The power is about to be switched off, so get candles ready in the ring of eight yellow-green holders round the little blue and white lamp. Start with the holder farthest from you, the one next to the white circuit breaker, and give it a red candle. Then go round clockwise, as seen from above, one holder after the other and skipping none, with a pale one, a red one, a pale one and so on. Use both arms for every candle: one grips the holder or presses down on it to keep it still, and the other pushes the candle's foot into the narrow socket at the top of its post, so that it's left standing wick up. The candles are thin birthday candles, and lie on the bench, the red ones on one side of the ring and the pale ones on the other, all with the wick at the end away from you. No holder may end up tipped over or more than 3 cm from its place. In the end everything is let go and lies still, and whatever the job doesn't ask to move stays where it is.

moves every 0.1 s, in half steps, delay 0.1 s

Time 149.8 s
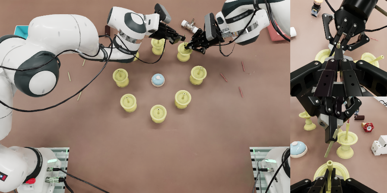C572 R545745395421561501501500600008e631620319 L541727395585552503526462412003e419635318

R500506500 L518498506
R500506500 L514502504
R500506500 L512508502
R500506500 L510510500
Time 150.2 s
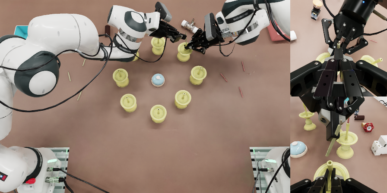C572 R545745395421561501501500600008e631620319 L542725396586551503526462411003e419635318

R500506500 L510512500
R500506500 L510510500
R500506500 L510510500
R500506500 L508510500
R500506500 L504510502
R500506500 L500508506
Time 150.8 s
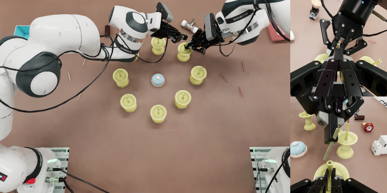C572 R545745395421561501501500600008e631620319 L544726395586551502526461412003e420636318

R500506500 L496504506
R498506500 L496502504
R500506500
R500506500
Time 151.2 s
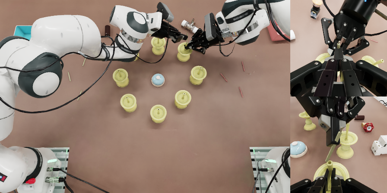C572 R545745395421561501501500600008e631620319 L544727396585552503526461412003e421637318

R500506500
R498506500 L498502500
R498506500 L498504500
R498506500 L498506500
R498506500 L498510500
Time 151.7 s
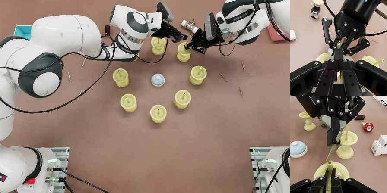C572 R545745395421561501501500600008e631620319 L544727396585552503527462412003e421637318

R500506500 L500512498
R498506500 L500512500
R498506500 L500510500
R498506500 L500508500
R498506500 L498508502
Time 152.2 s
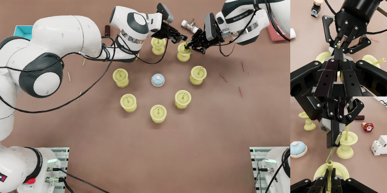C572 R545745395421561501501500600008e631620319 L544728396585553503527461412003e421637318

R498506500 L498508504
R498506500 L498510504
R498506500 L496510506
R498506500 L496510506
R498506500 L496510508
R498506500 L496510508
R498506500 L496510506
R498506500 L498510504
R498506500 L498510504
R498506500 L498510502
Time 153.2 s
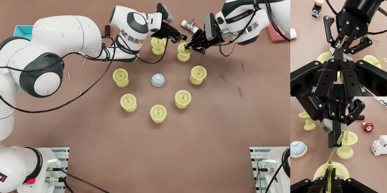C572 R545745395421561501501500600008e631620319 L544728397585553503527462412003e421638318

R500506500 L498508502
R500506500 L496508500
R500506500 L496506500
R500506500 L496506500
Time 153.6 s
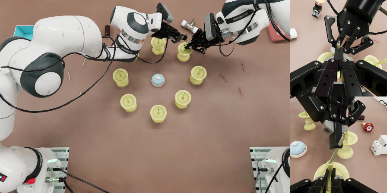C572 R545745395421561501501500600008e631620319 L544729397585552503527461412003e421638318

R500506500 L496504500
R500506500 L496504500
R500506498 L496504500
R500506498 L496504500
R500506498 L496502500
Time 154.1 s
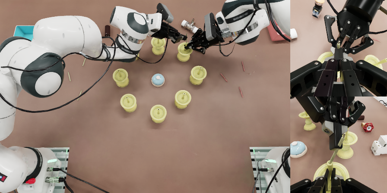C572 R545745395421561501501500600008e631620319 L544729397585553503527462411003e421638318

R500506498 L496502500
R500506498
R500506498
R500506498
R500506498
R500506498 L498502498510500502497
R500506498 L500504496520500504497
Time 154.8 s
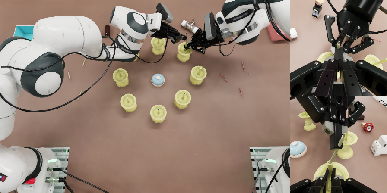C572 R545745395421561501501500600008e631620319 L543729397585552503526462411003e421638319

R500506498 L500506492528498509497
R500506498 L500506490534494511497
R500506498 L500508488536492513497
R498506496 L498508484538492513497
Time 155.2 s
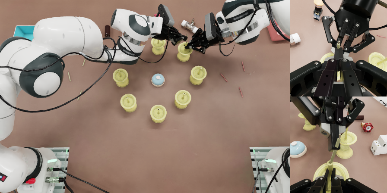C572 R545745395421561501501500600008e631620320 L544729397584553508525475406003e421638318

R498506496 L498510484536494515497
R498506496 L498510484536494515497
R498506496 L496510486524494511497
R498506496 L496508490514494508497
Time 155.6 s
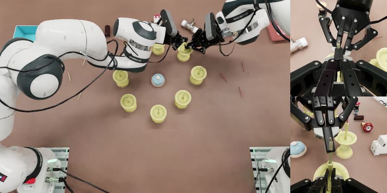C572 R545745395421561501501500600008e631620320 L544730395581555519526495404003e423637317

R498506496 L496506492504494504497
R498506496 L496506494500494504497
R498506496 L496506494500494502497
R498506496 L496506494500494502497
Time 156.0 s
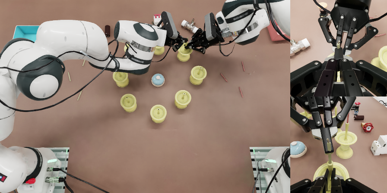C572 R545745395421561501501500600008e631620320 L544730395581555521526499403003e423637316

R498506496 L496506494500494504497
R500506496 L498506494500494504497
R500506496 L498506494498494504497
R500506496 L498506494
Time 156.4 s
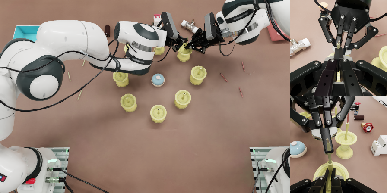C572 R545745395421561501501500600008e631620320 L544731395580555522527500404003e423637316

R500506496 L498506494
R500506496 L498504494
R500506496 L498504494
R500506496 L498504494
R500506496 L498506494
R500504498 L498502496
R500500498 L500500498
R500500498498500498524 L500500498498496502529
R500500498498500498524 L500500498498496502529
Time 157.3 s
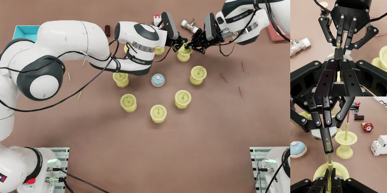C572 R545745395421561501501500600008e631620320 L544731395580556523527500404003e423637316

R500500498498500498524 L500500498498496502529
R500496500500500500515 L508492496498498498516
R498484504 L514478496
R496478508 L514472496
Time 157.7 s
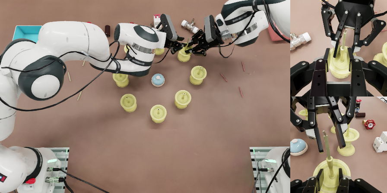C572 R545748394421562501501501600032e631621320 L542734395578558523528500404031e424638316

R496478508 L514472498
R498480506 L510476500
R498482502 L504484500
R498486498 L500492500
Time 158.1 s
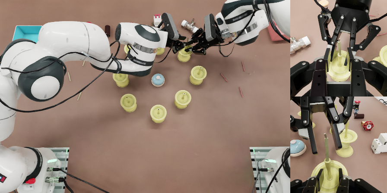C572 R545746395421561501502500600032e631621320 L544731395579556524529500404031e424637316

R498492494 L496500500
R498496492 L496504500
R508494490 L492504498
R518490490 L490502496
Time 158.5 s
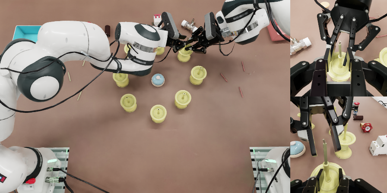C572 R545745396421561502501499600032e631620320 L544730395579556524529500404031e424637316

R544478491492504496500 L478498489
R568468490490508492500 L466494483
R598466486478520481500 L451488469
R616466483471532471500 L439482457
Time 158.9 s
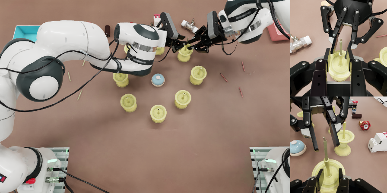C572 R548743396422563503503500600032e632618318 L543730395579556525531498405031e424636315

R623474477463542465500 L442482429502512502500
R621482475461546459500 L450482405502520504500
R615494473461550455500 L477490385500530506500
R609504475461552453500 L499500376500536506500
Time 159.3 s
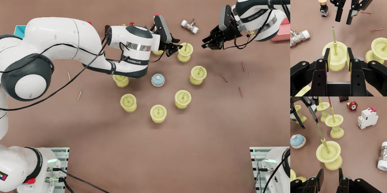C572 R567739394435576504526517595032e633609308 L536729388579557523529499404031e419628313

R603512476461552453500 L519510382500538506500
R601516478461552453500 L532518395500536508500
R600520480461552453500 L540524413500532508500
R598522480459552455500 L546524425500528506500
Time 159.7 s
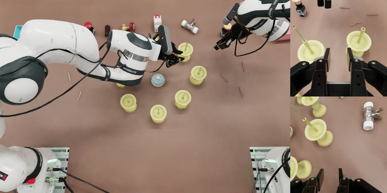C572 R583739391457590501556526579032e632605302 L539730373580559510513499401031e418624310

R595524478457552455500 L547526441500524504500
R592524482457552457500 L545532455500522504500
R590526488459552455500 L541534471500516504500
R588534494459552455500 L538534485500510502500
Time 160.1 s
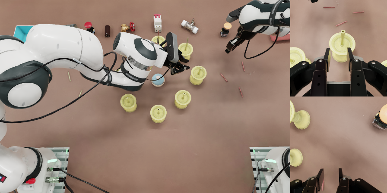C572 R597741386478597489580525554032e630605302 L545732363579561502503499400031e421625309

R584544496459550455500 L534528495500506500500
R582554498457548455500 L530524501
R574560502461544457500 L522518505
R568560504465538459500 L516514506
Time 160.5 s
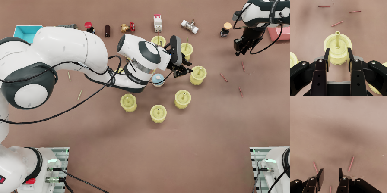C572 R609744382492596472596515525032e629608306 L548734361579561500502498400031e423627309

R556560505473528467500 L514512504
R548556503479520473500 L512510502
R536548503486510482500 L512512502502506502500
R528540503492504486500 L512510502
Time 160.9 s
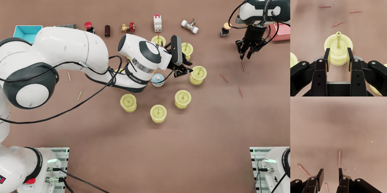C572 R616750381499592461599505509032e627614313 L548735362579561500501499400031e423628309

R520528504494500490500 L510508502
R516518506496500492500 L506504500
R514514508496498492500
R514514508498498492500
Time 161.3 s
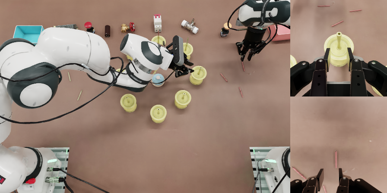C572 R618753380500591459600503507032e626616315 L550736362579562499500499400031e424630310

R514514508498498492500 L498496498
R514514508496498494500 L498496498
R510514508496498494500 L498498498
R506512506 L498498498
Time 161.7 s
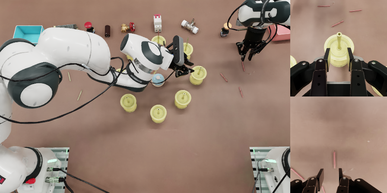C572 R619753380502591458600501507032e626617316 L550736362579562499500499400031e425630310

R504508504 L498498498
L498498498
L498498498
R500494498 L498498498
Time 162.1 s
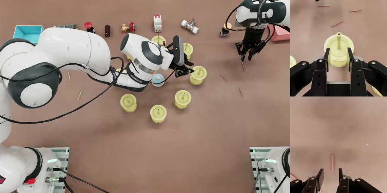C572 R619755381504590457600499508032e625619317 L550736362579562499499499400031e425630310

R500494498 L496498498
R500496498 L496498500
R500496496 L496498500
R498496496 L496498500
R500496496
R500496496 L498498498
R500496496 L498498498
R500502492 L502504498
R500506488502502502500 L506510498
R500520480 L520526496
R501530474502504502500 L530536497
R499532476 L534542499
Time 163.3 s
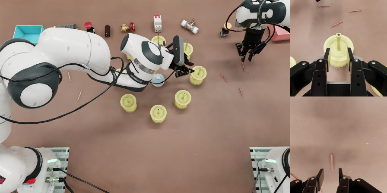C572 R620756381504590457600499508032e625619317 L550736362579562499499499400031e425630310

R496532482 L540544505
R494532488504504502500 L540542511
R492530492504504502500 L538538515
R490530494504504504500 L534534517
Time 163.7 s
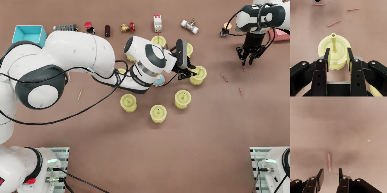C572 R621759377505590456600498507032e625619317 L554740360578562497498498400031e427633310

R488530498504504504500 L532530517
R488530500504502504500 L530528517
R486528502504502504500 L524522515
R486526504504504504500 L520520514
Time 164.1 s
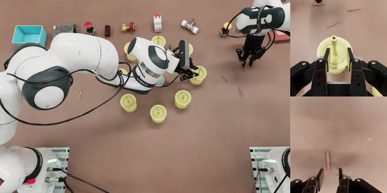C572 R622761376505590456600498507032e625619317 L557743360578562497497498400031e429637311

R488526506504504504500 L516518514
R488526506504504504500 L514516514
R488526506504504504500 L512516514
R488526506504504504500 L512518512
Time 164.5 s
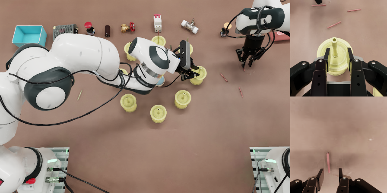C572 R621761376505590456600498507032e624620318 L557743360579562497498498400031e430638311

R488524504 L510518512
R492518502 L508514508
R496510502 L506506504
R498504502
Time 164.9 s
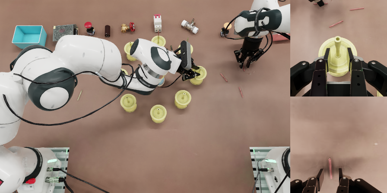C572 R620765376504590458600499506032e624621319 L559745362578562499499499400031e431640311

L500494500
R498502502 L498494500
R498502502 L496496498
R498502502 L496496496
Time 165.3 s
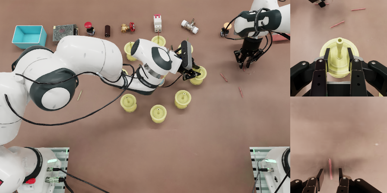C572 R620765376503590457600499505032e624621319 L559745362579562499500499400031e432641311

R498502502 L496498496
R498502502 L496498496
R498502502 L496498496
R498502502 L496498496
R498502502 L496498496
R498502502 L496498496
R498502502 L496498496
R498502502 L496498498
R498502502 L494498498
R498502502 L494498498
R498502502 L496498500
R498502502 L496496500
R498502502
R498502502
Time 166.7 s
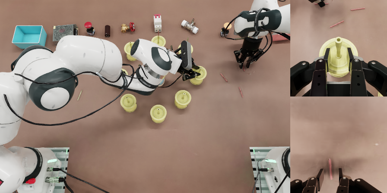C572 R620765376503590457600499505032e624621319 L559745362578562499500499400031e431640311

R498502502
R498502502
R498502502
R498500502
R498498502
R498498502500500502468 L502502500500500498468
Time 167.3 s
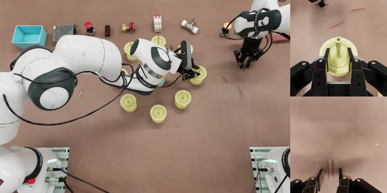C572 R620765376503590457600499505032e624621319 L558745362578562499499499400031e431640311

R498498502500500502468 L502502500500500498468
R498498502500500502468 L502502500500500498469
R504498502500500500482 L502502502500498498486
R504498502 L502502502500498500492
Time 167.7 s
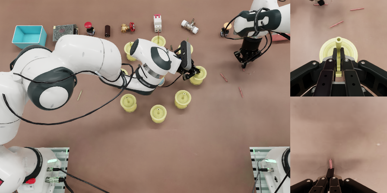C572 R619765376503590458600499505003e624621319 L558745362579562499499500400007e431640312

R504498502 L502502502500498500492
R504498502 L502502502500498500492
R504498502
R504498502
R504498502
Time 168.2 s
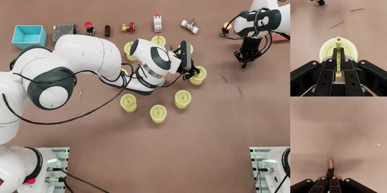C572 R619765376503590458600499505003e624621319 L558745362579562499499499400007e431640312

R504498502
R500486502 L504504502
R498476500 L504506502
R486452498506492510497 L504508502
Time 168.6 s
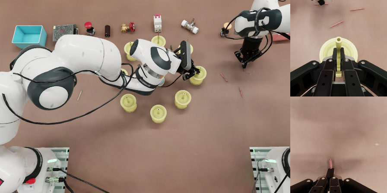C572 R620765376503591458600499505003e624620318 L558745362579562499499499400007e431640312

R476430493512486520497 L504510502
R456410485523476537497 L504510502
R439398473531470549497 L504510502
R429396458535464557497 L504510502
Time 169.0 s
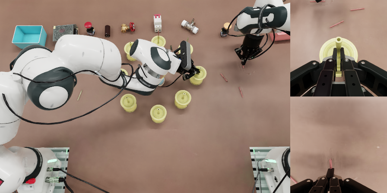C572 R616759379497593464599508512003e626616314 L558745362579562499499499400007e431640312

R425398448539462561497 L504510502
R423408446541460561497 L504510502
R423416446541460561497 L504510502
R423424448543458559497 L502510500
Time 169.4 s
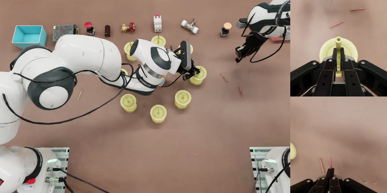C572 R604746375471593479588535534003e632605302 L558745362579562499499500400007e431640312

R421430452543458559497 L502510500
R421436456543460559497 L500510498
R419438458543460559497 L498510498
R417440456543458559497 L496508498
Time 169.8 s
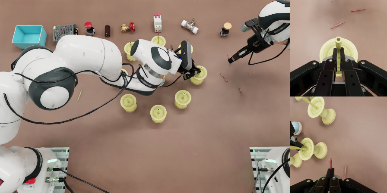C572 R592738370445583489564550558003e636600293 L559745362579561500500500400007e431641312

R415440456541458561497 L496508498
R413442456541458561497 L496508498
R415444460541460561497 L496508498
R421454464539464555497 L496508498
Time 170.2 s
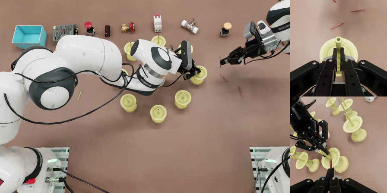C572 R580731365424565491534551579003e637599292 L559745362579561500500500400007e431641312

R427466470535466551497 L496508498
R437480477527472543497 L496508498
R444490483521476537497 L496508498
R454498493513484526497 L496508498
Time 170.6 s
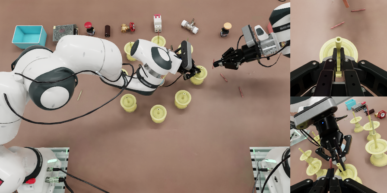C572 R571727360413547488510541590003e637600295 L559745362579561500500500400007e431641312

R462504499508492516497 L496508498
R472500503504496512497 L496508498
R478494503504496508497 L496508498
R482490504504496508497 L496508498
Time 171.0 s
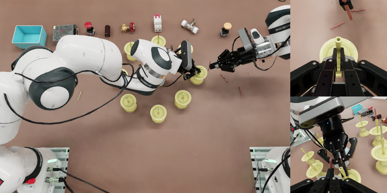C572 R567729359411542486504539592003e636603299 L559745362579561500500500400007e431641312

R484488504504498508497 L496508498
R486488502504498508497 L496508498
R486490502502498508497 L496508498
R488492500502498506497 L496508498
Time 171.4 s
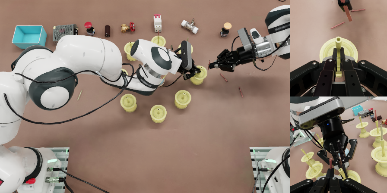C572 R567728360410542486503538592003e636603299 L559745362579561500500500400007e431641312

R492496502 L496508498
R496498502 L496508498
L496508498
L496508498
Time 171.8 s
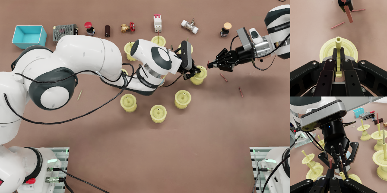C572 R565727360409540485501537593003e636603300 L559745362579561500500500400007e431641312

L496508498
L496508498
L496508498
R488504506 L496508498
R478506513 L496508498
R472510519 L496508498
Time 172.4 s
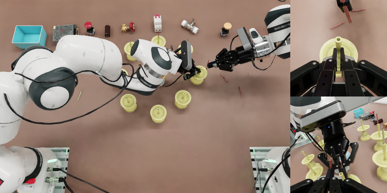C572 R565727360409539485501538593003e636603300 L559745362579561500500500400007e431641312

R471516521 L496508498
R480516516 L496508498
R488516510 L496508498
R494514506 L496508498
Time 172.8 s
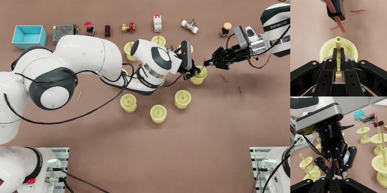C572 R561727362408537485500537593003e636605302 L559745362579561500500500400007e431641312

R496510504 L496508498
R498508502 L496508498
R498506502 L496508498
R498506500 L496508498
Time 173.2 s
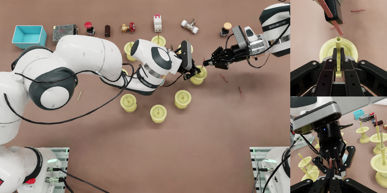C572 R561728363409538485501537593003e635605303 L559745362579561500500500400007e431641312

L496508498
L496508498
L496508498
R504498502 L496508498
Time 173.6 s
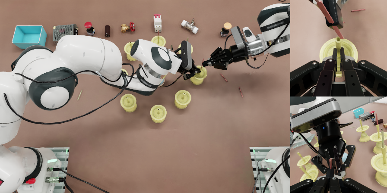C572 R560729363409539485501537593003e635605303 L559745362579561500500500400007e431641312

R502496500 L496508498
R500496500 L496508498
R500496498 L496508498
R500496498 L496508498
